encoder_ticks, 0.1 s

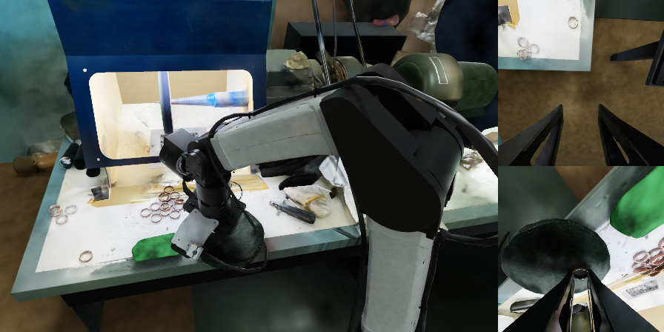R joints 42 108 69 -45 10 -102, 285 -33 37, 19 -5 -98, 58 81 7, 22. L joints 33 94 74 -76 8 118, 234 375 132, 0 -18 -98, -99 -11 2, 49. Camera -84 3 549, 72 -18 -67, -16 -98 9
2524,3278,2835,1541,2158,883,22,2427,3115,2896,1179,2144,3385,49

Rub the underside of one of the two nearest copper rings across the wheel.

2547,3267,2831,1554,2131,881,18,2427,3115,2896,1179,2144,3385,49
